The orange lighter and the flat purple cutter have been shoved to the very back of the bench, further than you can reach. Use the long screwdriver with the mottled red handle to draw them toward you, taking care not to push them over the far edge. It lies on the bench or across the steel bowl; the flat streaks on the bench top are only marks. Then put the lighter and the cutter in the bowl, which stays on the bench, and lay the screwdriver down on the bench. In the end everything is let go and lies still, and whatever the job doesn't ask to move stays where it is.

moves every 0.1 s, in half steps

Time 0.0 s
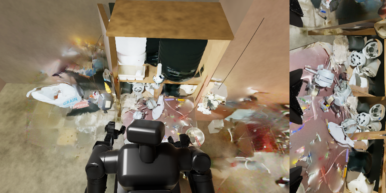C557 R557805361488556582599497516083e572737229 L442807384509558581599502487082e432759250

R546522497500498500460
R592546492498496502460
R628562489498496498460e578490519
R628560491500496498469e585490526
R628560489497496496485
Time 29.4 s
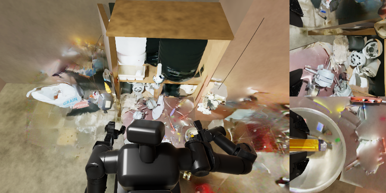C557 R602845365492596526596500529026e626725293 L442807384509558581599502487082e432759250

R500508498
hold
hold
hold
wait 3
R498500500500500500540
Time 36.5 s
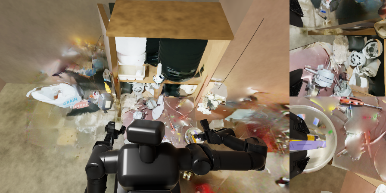C557 R608832368488591539596500529021e632706294 L442807384509558581599502487082e432759250

hold
hold
hold
R502530500
R504560499
R500564498
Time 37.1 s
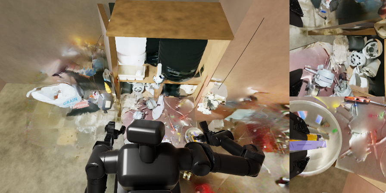C557 R608839368488591538596500530021e630716289 L442807384509558581599502487082e432759250

R503544508
R505524503
R502510498
hold
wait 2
R500500502500500500521
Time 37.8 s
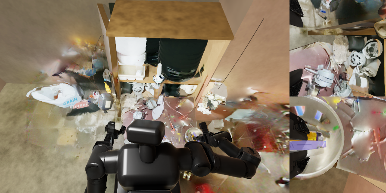C557 R609843368488591539596500529021e628722288 L442807384509558581599502487082e432759250

R500500502500500500521
R500500500500500500519
R500502498500500500509
hold
hold
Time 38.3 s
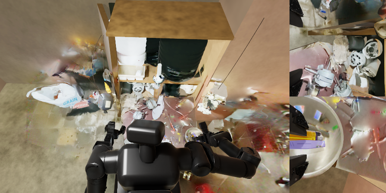C557 R609843369488591539596500529040e628721288 L442807384509558581599502487082e432759250

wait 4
R500476498
R500452498
R501446506
R497456505
R496464501
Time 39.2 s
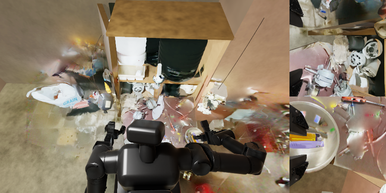C557 R609834368488591539596501528040e631710290 L442807384509558581599502487082e432759250

R498464500
R498452500
R498442498
R497424507
R496414513
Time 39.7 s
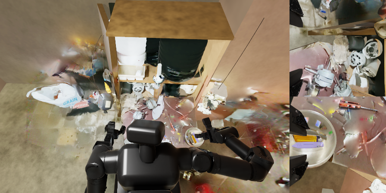C557 R609821367488592538596501529040e631707282 L442807384509558581599502487082e432759250

R496444513
R498476510
hold
hold
hold
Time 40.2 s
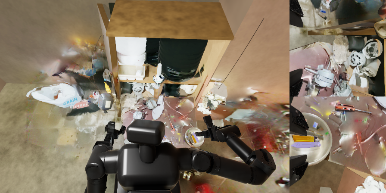C557 R609816368488591539596500529040e631708279 L442807384509558581599502487082e432759250

hold
hold
hold
hold
hold
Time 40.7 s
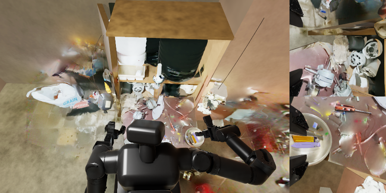C557 R609816368488591539596500529040e631708279 L442807384509558581599502487082e432759250

hold
hold
hold
hold
hold
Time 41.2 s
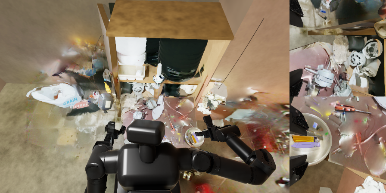C557 R609816368488591539596500529040e631708279 L442807384509558581599502487082e432759250

done
